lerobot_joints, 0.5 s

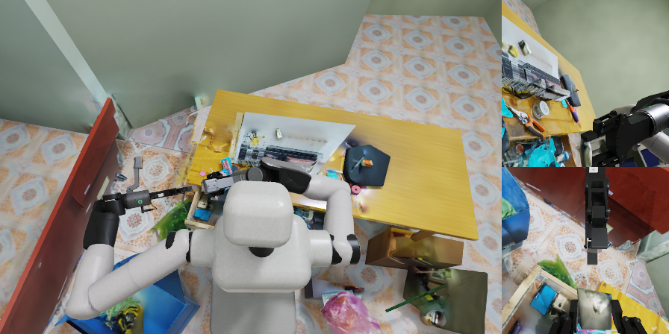R joints 55 17 -65 -121 12 57 40, 268 194 836, 11 76 -64, 89 21 40, 36. L joints 69 59 -53 -111 -85 52 -68, 250 267 842, 29 -94 -16, -35 -26 90, 70. Camera -155 39 1829, 45 -1 -89, 1 -100 2
{"right_j1.pos": 54.7, "right_j2.pos": 16.8, "right_j3.pos": -65.4, "right_j4.pos": -120.6, "right_j5.pos": 12.2, "right_j6.pos": 57.0, "right_j7.pos": 40.5, "right_grip.pos": 51, "left_j1.pos": 69.3, "left_j2.pos": 58.6, "left_j3.pos": -53.3, "left_j4.pos": -111.0, "left_j5.pos": -85.5, "left_j6.pos": 51.9, "left_j7.pos": -67.6, "left_grip.pos": 100}

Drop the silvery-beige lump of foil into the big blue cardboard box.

{"right_j1.pos": 54.7, "right_j2.pos": 16.8, "right_j3.pos": -65.4, "right_j4.pos": -120.6, "right_j5.pos": 12.2, "right_j6.pos": 57.0, "right_j7.pos": 40.5, "right_grip.pos": 41, "left_j1.pos": 68.0, "left_j2.pos": 59.3, "left_j3.pos": -50.7, "left_j4.pos": -113.7, "left_j5.pos": -89.6, "left_j6.pos": 50.9, "left_j7.pos": -61.5, "left_grip.pos": 51}
